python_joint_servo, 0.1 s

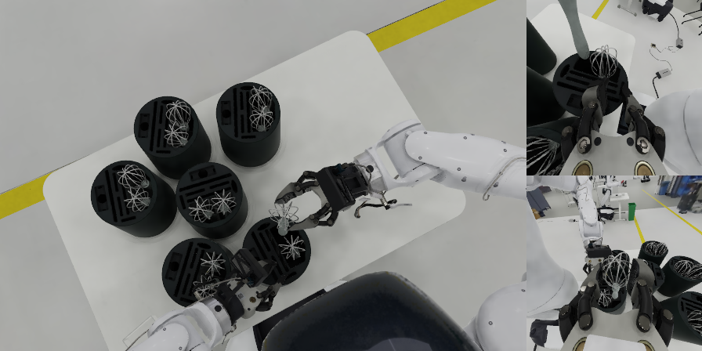R joints -15 -17 6 -122 -19 -40 0, 303 -46 413, 0 99 -14, 100 -1 -5, 47. L joints 38 -25 3 -131 34 -4 -8, 215 6 239, 15 -88 -45, -93 -27 23, 21. Camera 225 34 1227, 19 -9 -98, -42 -91 0
right.servo_j([-0.264, -0.292, 0.099, -2.127, -0.324, -0.699, -0.008])
right.gripper.move(0.047)
left.servo_j([0.669, -0.437, 0.051, -2.279, 0.601, -0.076, -0.132])
left.gripper.move(0.021)

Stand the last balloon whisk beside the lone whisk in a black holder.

right.servo_j([-0.332, -0.319, 0.066, -2.088, -0.441, -0.691, -0.095])
right.gripper.move(0.004)
left.servo_j([0.668, -0.437, 0.052, -2.272, 0.597, -0.073, -0.141])
